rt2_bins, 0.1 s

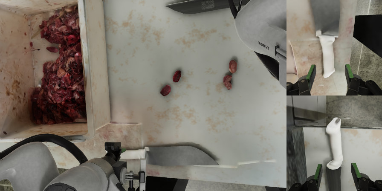R 662 -124 67, 1 -9 -100, -100 -7 -1, 63. L 204 280 75, -8 2 -100, -100 -2 8, 64. Camera 453 -14 841, -6 28 -96, -2 -96 -28

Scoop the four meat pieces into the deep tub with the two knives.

0 128 128 128 127 128 128 75 128 128 128 128 128 128 75
